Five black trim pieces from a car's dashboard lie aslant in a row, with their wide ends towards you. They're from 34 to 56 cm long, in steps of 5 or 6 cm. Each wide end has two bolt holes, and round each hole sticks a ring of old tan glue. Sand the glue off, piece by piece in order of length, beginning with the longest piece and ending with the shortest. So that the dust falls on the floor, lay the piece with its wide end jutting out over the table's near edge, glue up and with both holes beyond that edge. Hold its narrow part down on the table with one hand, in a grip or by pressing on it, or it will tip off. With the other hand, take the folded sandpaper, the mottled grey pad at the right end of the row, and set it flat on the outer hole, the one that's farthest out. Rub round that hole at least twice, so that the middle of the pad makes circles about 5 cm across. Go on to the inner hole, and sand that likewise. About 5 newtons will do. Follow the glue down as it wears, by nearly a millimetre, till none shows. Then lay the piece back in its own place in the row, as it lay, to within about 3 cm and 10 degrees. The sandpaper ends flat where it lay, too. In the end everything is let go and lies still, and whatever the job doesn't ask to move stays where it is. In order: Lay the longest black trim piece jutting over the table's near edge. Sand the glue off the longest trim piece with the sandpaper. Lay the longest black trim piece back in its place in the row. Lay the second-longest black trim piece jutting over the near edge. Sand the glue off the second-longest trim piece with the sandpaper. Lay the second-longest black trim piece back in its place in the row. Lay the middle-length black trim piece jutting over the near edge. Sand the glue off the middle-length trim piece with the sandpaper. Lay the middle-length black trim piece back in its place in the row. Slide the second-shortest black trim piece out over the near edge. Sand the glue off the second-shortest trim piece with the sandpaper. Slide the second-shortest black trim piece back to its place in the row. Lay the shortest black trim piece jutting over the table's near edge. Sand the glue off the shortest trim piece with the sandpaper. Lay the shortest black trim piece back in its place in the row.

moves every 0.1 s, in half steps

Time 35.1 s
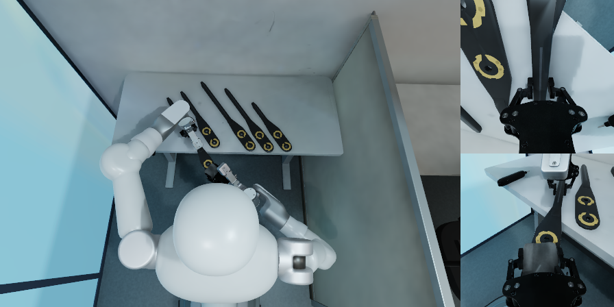C568 R481795350432540561567500574058e589768261 L456798400505599513416511447025e419703326

R478508453
R498510448
R512510447
R532510460
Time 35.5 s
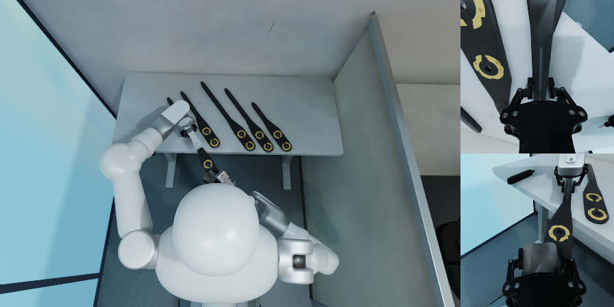C568 R481795342432540561567500574058e591767256 L456798399505599513416511447025e419703326

R543510472
R550510496
R549508510
R539508528
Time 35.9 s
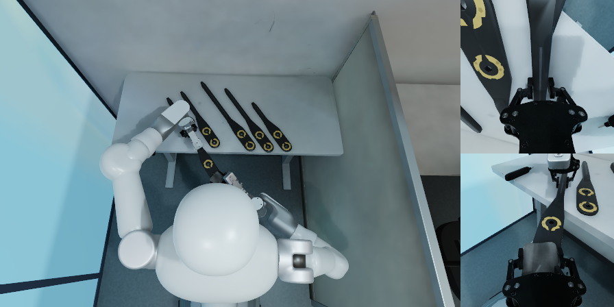C568 R488795341431540560566501575058e597763254 L456798399505599513416511447025e419703326

R528506541
R508506548
R492506548e471518523
R474506533
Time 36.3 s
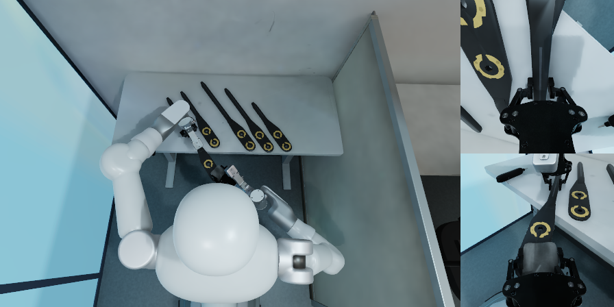C568 R488795350432540561567501575058e594765258 L456798400505599513416511447025e419703326

R463506522
R456506500
R457506486
R468508465
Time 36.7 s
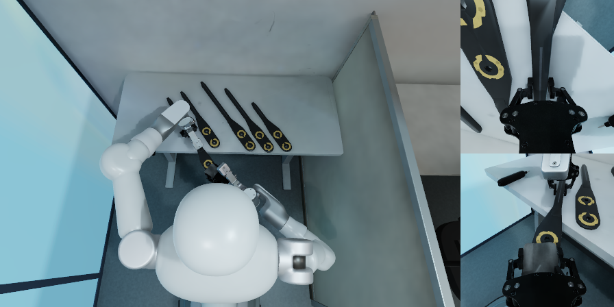C568 R481795350432540561567500574058e589768260 L456798400505599513416511447025e419703326

R478510453
R497510446
R512510447
R532510462
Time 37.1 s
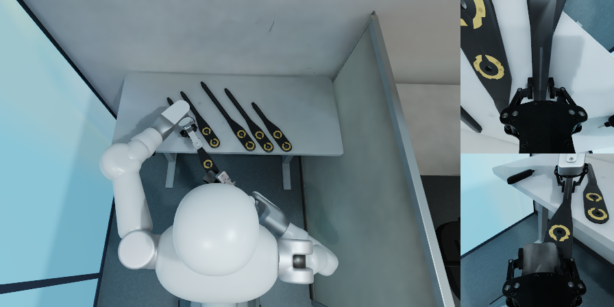C568 R481795342432540561567500574058e591767255 L456798399505599513416511447025e419703326

R543510472
R550508496
R549508510
R539506530
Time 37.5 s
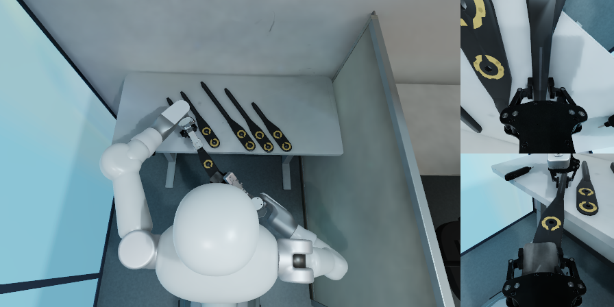C568 R489795341431540561566501575058e597764253 L456798399505599513416511447025e419703326

R528506541
R508506548
R492508546
R491506526
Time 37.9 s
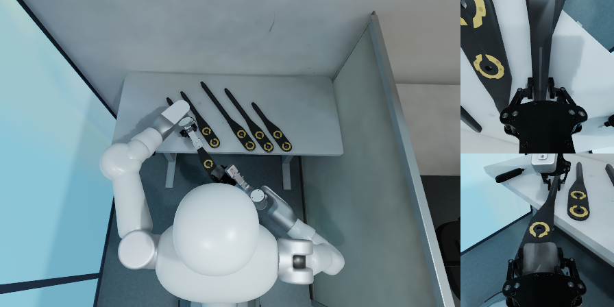C568 R489795350432540561567501574058e595764257 L456798400505599513416511447025e419703326

R498506508
R500506498
R500506498
R502506498
R502506498
R502506498
R502506498
R502506498
R500506498
R500506498
R500504498
R502504498
R502504498
R500504498
R500504498
R500504498
R500504498
R494494504
R486486511
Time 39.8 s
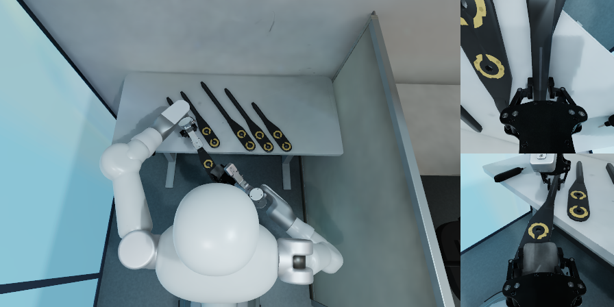C568 R489796351432542561567501574058e593765259 L456798400505599513416511447025e419703326

R460484534
R435486555
R431486559
R440488553
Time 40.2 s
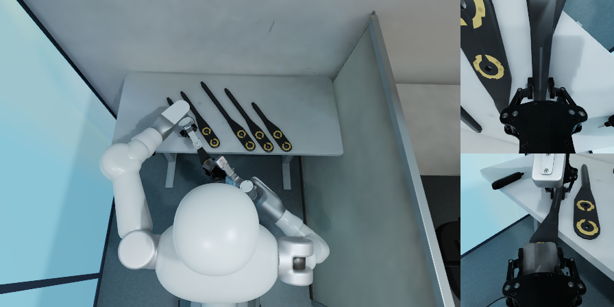C568 R477795359432542560567501575058e584769267 L456798400505599513416511447025e419703326

R468494534
R487498517
R498502508
R500506506
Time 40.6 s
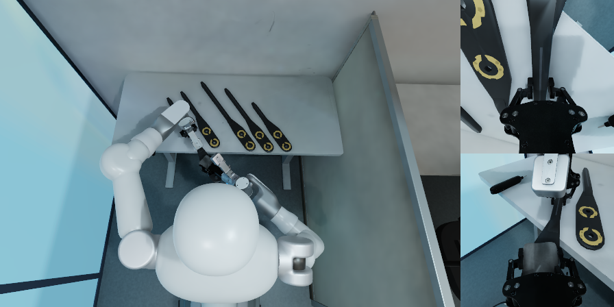C568 R474795362432541561567501574058e580770271 L456798400504599513416511447025e419703326

R504506508
R508504510
R514504505
R522504501
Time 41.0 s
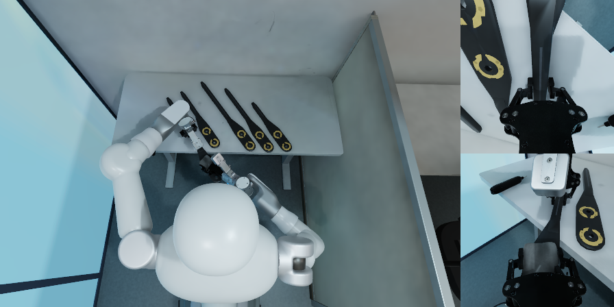C568 R475795362431540560566501575058e581770270 L456798400505599513416511447025e419703326

R522504491
R515504481
R497502474
R483502473
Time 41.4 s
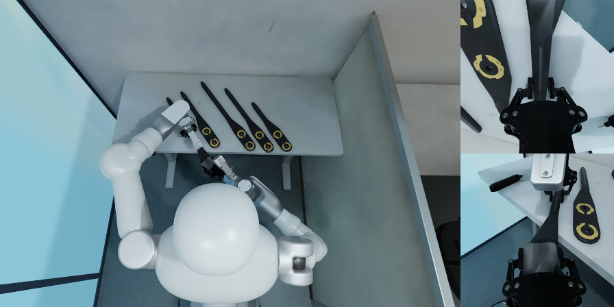C568 R477795360433540562568500574057e582770268 L456798399505599513416511447025e419703326

R463502480
R449502486
R456502510
R469502531
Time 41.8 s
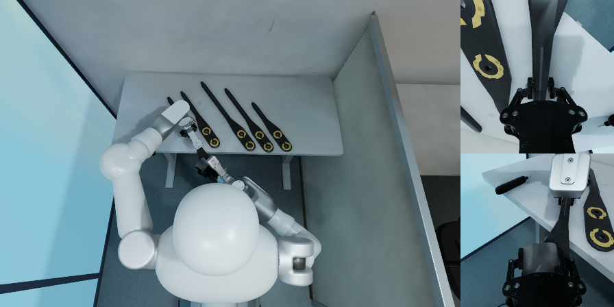C568 R469796360432541561567500574058e577771270 L455798400504599513416511447025e419703326

R492502542
R510502548
R532502543
R550502538
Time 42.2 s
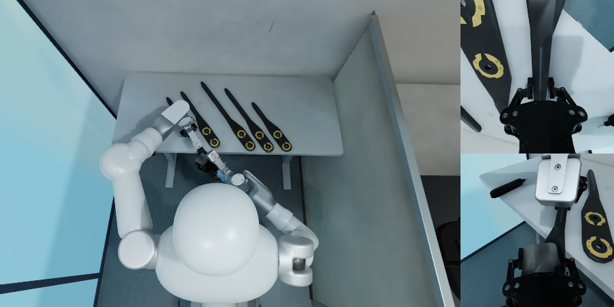C568 R470796366431540559566502575057e576770274 L456798400505599513416511446025e419703326

R559502519
R560504505
R547504480
R534504464
